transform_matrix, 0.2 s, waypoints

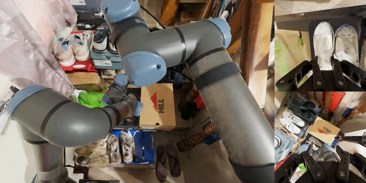R 469 2 901, 18 -18 -97, -87 -50 -7, 78. L 568 169 412, 0 13 -99, -3 -99 -13, 38. Camera 129 4 1355, 50 4 -87, 4 -100 -2
right matrix: 0.467 -0.866 0.179 0.469 -0.850 -0.495 -0.177 0.002 0.242 -0.069 -0.968 0.901; gripper: 0.078
left matrix: 0.999 -0.034 0.004 0.568 -0.034 -0.991 0.133 0.169 -0.001 -0.133 -0.991 0.412; gripper: 0.038

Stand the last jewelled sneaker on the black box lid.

right matrix: 0.467 -0.866 0.179 0.469 -0.851 -0.495 -0.177 0.002 0.242 -0.069 -0.968 0.901
left matrix: 0.999 -0.033 0.007 0.569 -0.034 -0.991 0.132 0.168 0.002 -0.132 -0.991 0.415; gripper: 0.000
